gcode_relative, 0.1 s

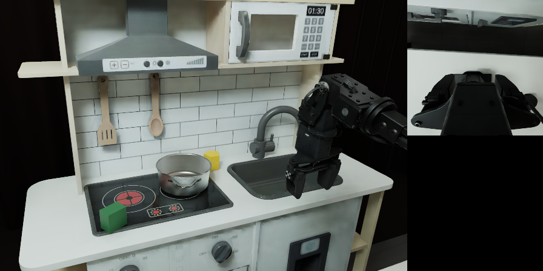R 122 1 238, 11 -3 -99, 1 -100 3, 50. Camera -228 362 497, 84 -41 -36, -43 -90 2

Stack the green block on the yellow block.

G91 G1 X5.6 Y10.1 Z-1.2 A0.4 B-1.0 C0.8 S50.2
